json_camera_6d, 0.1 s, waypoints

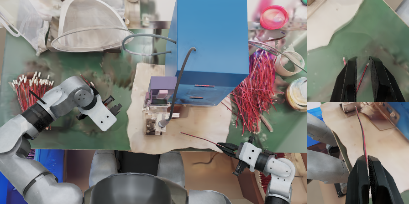R 195 129 783, -81 -30 50, 43 -89 16, 2. L -139 52 798, 28 45 85, -71 69 -13, 13. Camera 855, 6 -12 -99
{"right": {"position": [0.195, 0.129, 0.783], "rotation": [-0.397, -0.349, -0.849, 0.433, -0.887, 0.162], "gripper": 0.002}, "left": {"position": [-0.139, 0.052, 0.798], "rotation": [0.641, 0.569, -0.515, -0.714, 0.688, -0.130], "gripper": 0.013}}

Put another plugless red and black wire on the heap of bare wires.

{"right": {"position": [0.307, 0.092, 0.801], "rotation": [-0.185, -0.572, -0.799, 0.882, -0.456, 0.122], "gripper": 0.000}, "left": {"position": [-0.176, -0.002, 0.808], "rotation": [0.406, 0.863, -0.300, -0.913, 0.393, -0.107], "gripper": 0.014}}
